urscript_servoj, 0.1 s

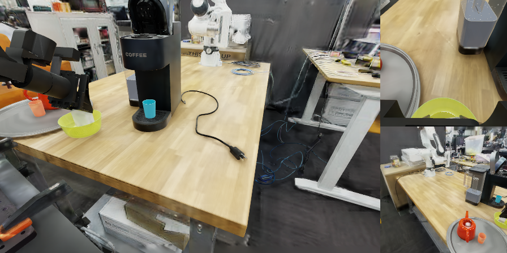R joints 14 101 37 29 -7 -4, 393 117 67, 77 32 -56, 38 -93 -1, 43. Camera 130 -445 323, 73 46 -51, 54 -84 2
servoj([0.2475, 1.7623, 0.6505, 0.5129, -0.1175, -0.0720])
rq_move(107)

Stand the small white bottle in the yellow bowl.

servoj([0.2481, 1.7868, 0.6281, 0.5134, -0.1187, -0.0846])
rq_move(48)
